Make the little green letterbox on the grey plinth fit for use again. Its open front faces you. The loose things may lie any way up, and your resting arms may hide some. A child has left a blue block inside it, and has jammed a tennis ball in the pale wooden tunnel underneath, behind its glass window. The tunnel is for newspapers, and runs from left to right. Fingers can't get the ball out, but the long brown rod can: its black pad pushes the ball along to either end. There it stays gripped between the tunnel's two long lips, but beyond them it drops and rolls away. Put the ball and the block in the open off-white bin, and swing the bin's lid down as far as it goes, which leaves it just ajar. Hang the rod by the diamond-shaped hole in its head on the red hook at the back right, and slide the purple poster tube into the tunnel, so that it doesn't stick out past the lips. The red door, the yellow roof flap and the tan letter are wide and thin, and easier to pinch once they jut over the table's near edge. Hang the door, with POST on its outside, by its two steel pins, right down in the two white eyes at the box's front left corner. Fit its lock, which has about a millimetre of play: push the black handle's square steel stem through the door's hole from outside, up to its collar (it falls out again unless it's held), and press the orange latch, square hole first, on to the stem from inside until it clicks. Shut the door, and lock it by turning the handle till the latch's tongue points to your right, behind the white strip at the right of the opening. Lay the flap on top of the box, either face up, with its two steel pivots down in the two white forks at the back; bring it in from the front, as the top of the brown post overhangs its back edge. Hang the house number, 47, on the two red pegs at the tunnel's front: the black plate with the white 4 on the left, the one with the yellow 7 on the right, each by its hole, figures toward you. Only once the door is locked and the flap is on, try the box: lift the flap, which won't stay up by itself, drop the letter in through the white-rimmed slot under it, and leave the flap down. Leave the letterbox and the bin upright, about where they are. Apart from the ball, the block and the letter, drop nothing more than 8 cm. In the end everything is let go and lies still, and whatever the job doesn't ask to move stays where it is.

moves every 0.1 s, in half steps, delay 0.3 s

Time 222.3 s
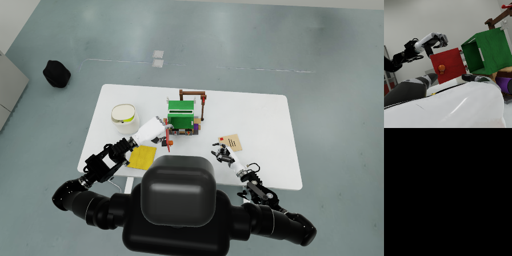C562 R521753358413463533522532592038e595728262 L470736369565575511560441554055e377722296

L530496509e514500526
L529496510e513498528
L522492512
L525496512
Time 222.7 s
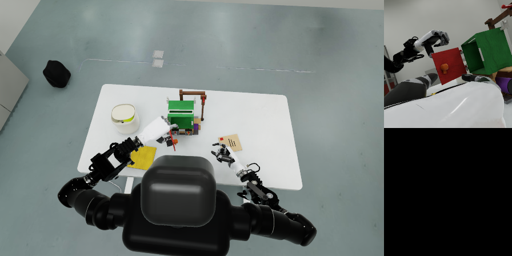C562 R521753358413463533522532592038e595728262 L475736369565575511560441553055e380724299

L526498516
L528496517
L526496516e515496528
L523496513e512492525
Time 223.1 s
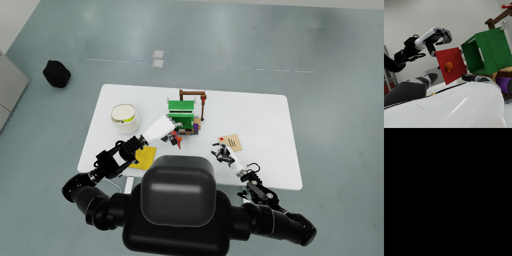C562 R521753358413463533522532592038e595728262 L480736371565575511560440553055e383724304

L519492520
L522496520
L524496522
L524498522
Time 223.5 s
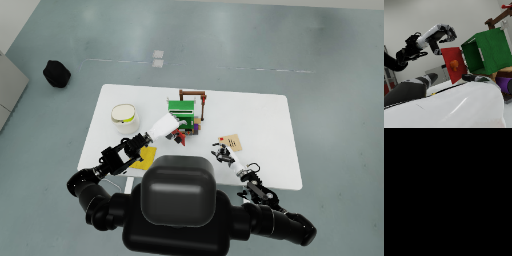C562 R521753358413463533522532592038e595728262 L485735374565575511560441553055e386724308

L521498519
L518498519e511488524
L516498521e511484524
L510492525
